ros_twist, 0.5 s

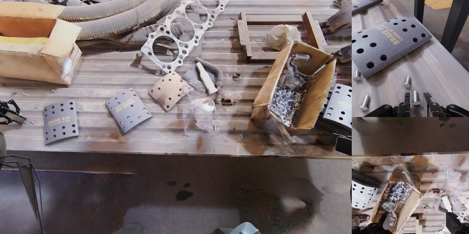R 372 -371 440, 50 -2 -87, 3 100 0, 88. L 547 774 21, -26 -62 -74, -93 38 0, 24. Camera 251 -1 838, 38 4 -93, 4 -100 -2

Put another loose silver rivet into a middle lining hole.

right_twist: {linear: {x: 0.000, y: 0.000, z: 0.000}, angular: {x: 0.00, y: 0.00, z: 0.00}}
right_gripper: {position: 0.088}
left_twist: {linear: {x: 0.000, y: 0.000, z: -0.004}, angular: {x: 0.00, y: 0.00, z: 0.01}}
left_gripper: {position: 0.021}
